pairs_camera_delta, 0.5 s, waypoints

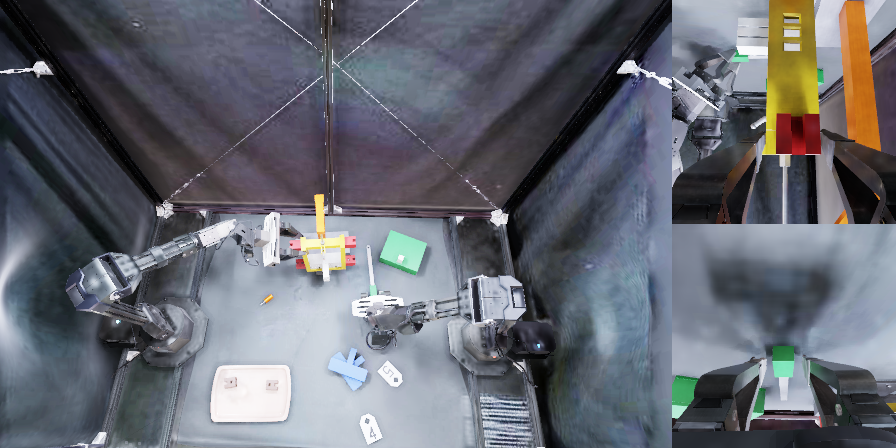R 120 224 1255, -3 -10 99, -100 5 -2, 35. L -98 61 1135, 77 25 59, -6 -89 45, 42. Camera 1236, 0 -45 -89

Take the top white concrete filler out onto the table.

R: position x=-12 y=-15 z=-37 rotation rx=-7.1 ry=-4.9 rz=+6.3 grip=+5 | L: position x=+0 y=+0 z=+0 grip=-41
